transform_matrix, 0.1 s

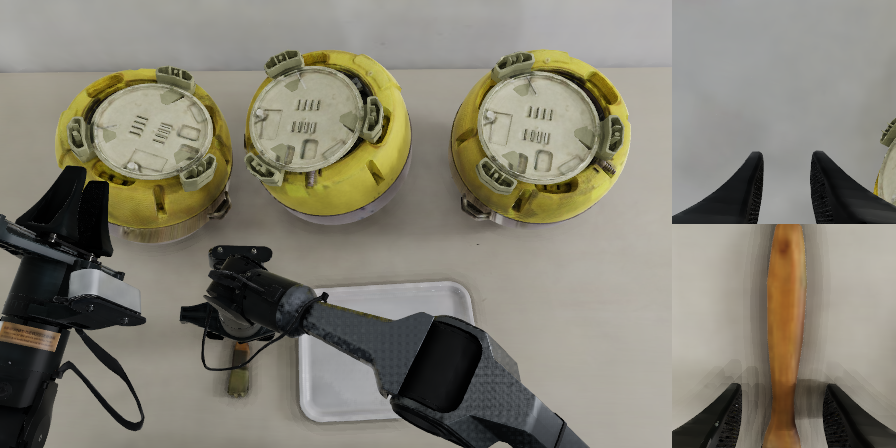R 235 161 17, 6 15 -99, 1 -99 -15, 45. L 266 250 385, 98 -16 11, 7 -24 -97, 26. Camera -3 -11 863, 44 4 -90, 2 -100 -4
right matrix: 0.998 0.008 0.057 0.235 -0.001 -0.988 0.153 0.161 0.058 -0.152 -0.987 0.017; gripper: 0.045
left matrix: -0.184 0.067 0.981 0.266 -0.958 -0.236 -0.163 0.250 0.221 -0.969 0.108 0.385; gripper: 0.026

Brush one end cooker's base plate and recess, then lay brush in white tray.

right matrix: 0.998 0.008 0.056 0.235 -0.001 -0.988 0.151 0.160 0.057 -0.151 -0.987 0.013; gripper: 0.000
left matrix: -0.183 0.069 0.981 0.267 -0.958 -0.235 -0.162 0.250 0.220 -0.969 0.109 0.385
